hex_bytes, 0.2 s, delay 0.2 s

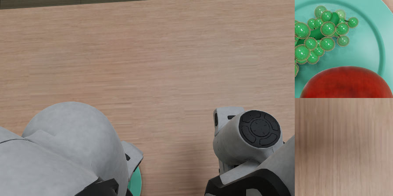R 190 787 118, 0 100 0, -4 0 100, 77. L -88 830 51, -2 100 0, 62 1 78, 68. Camera 915, 0 95 32, 100 0 0

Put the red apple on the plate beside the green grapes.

8008008008008008000007F67FC84B8008008002F8
